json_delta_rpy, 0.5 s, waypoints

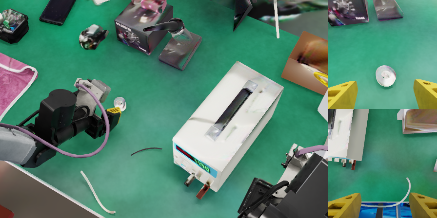R 283 -277 312, 49 0 -87, 0 -100 0, 52. L 406 165 71, 87 -14 -47, -16 -99 -1, 60. Camera 45 -201 947, 42 23 -88, 49 -87 0

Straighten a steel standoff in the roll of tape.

{"right": {"position": {"x": 0.0, "y": 0.1, "z": 0.0}, "rotation": {"roll": -0.1, "pitch": 0.0, "yaw": 0.0}}, "left": {"position": {"x": -53.8, "y": 7.3, "z": 5.0}, "rotation": {"roll": 0.0, "pitch": 0.9, "yaw": 0.0}}}
